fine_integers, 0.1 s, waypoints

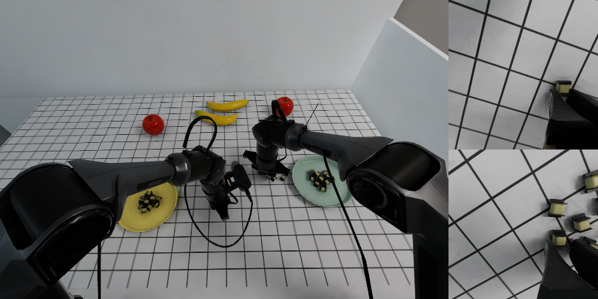R 386 -84 13, 13 -7 -99, -52 -85 -1, 24. L 281 55 13, 5 -14 -99, -95 -32 0, 15. Camera 28 33 583, 63 2 -78, 0 -100 -3
38584,-8408,1281,29819,-8426,2234,2372,28087,5487,1305,24785,-17796,1815,1512

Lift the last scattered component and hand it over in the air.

38523,-8295,2047,29825,-8417,2168,2506,28145,5561,1319,24802,-17733,1809,0
